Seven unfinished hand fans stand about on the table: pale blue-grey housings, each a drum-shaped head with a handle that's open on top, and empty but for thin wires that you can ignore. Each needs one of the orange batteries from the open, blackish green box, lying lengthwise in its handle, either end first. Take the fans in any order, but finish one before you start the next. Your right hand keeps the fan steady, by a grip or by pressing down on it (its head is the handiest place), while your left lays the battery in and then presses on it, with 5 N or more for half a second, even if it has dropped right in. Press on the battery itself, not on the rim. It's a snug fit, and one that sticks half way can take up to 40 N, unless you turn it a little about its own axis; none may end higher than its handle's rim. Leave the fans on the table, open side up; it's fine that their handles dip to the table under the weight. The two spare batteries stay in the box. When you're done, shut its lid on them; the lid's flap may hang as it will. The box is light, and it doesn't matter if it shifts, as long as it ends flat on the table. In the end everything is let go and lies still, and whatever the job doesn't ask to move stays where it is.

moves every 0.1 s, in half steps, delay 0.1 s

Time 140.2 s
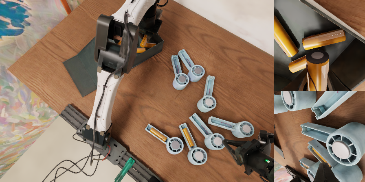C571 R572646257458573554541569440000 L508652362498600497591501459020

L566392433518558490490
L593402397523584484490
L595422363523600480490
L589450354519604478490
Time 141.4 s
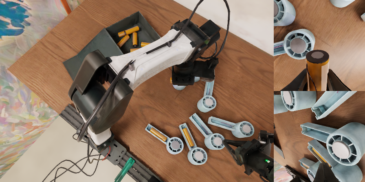C571 R572646257458573554541569440000 L541641306521598496484499401020

L587478353485600469490
L584484360483596470490
L575498380483584475490
L570506395482574476490
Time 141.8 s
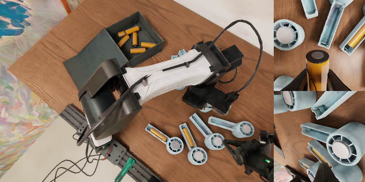C571 R572646257458573554541569440000 L552642285523595478439497420020

L553514427487552481490
L541520453489534480490
L527512470492520483490
L511512472491514491490
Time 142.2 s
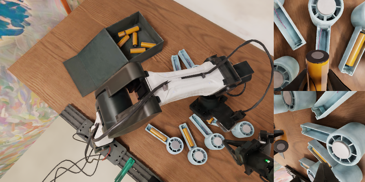C571 R572646257458573554541569440000 L559647277523592470423499436020

L504506471491512496490
L507500475491510496490
L507496475492510494490
L507494475492510494490
